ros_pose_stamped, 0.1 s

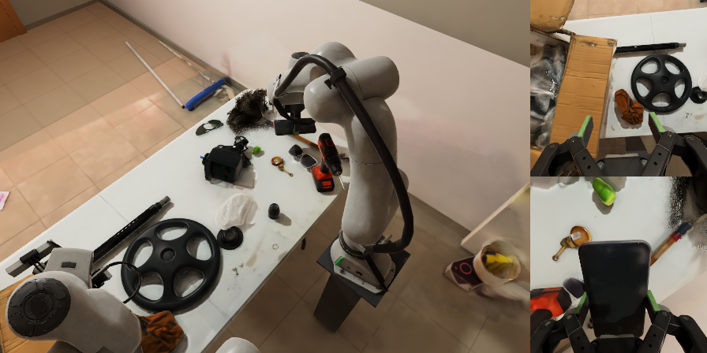R 486 -581 121, 0 1 -100, 74 -68 -1, 87. L 347 364 396, 46 2 -89, 0 -100 -2, 90. Camera -98 266 1125, 40 -45 -80, -75 -66 0
right_pose: {position: {x: 0.4855, y: -0.5808, z: 0.1207}, orientation: {x: -0.916, y: -0.402, z: 0.000, w: 0.003}}
right_gripper: {position: 0.0869}
left_pose: {position: {x: 0.3471, y: 0.3637, z: 0.3964}, orientation: {x: -0.971, y: 0.002, z: -0.237, w: 0.009}}
left_gripper: {position: 0.0904}

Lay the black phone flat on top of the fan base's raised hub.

right_pose: {position: {x: 0.4827, y: -0.5467, z: 0.1212}, orientation: {x: -0.908, y: -0.418, z: -0.001, w: -0.001}}
right_gripper: {position: 0.0599}
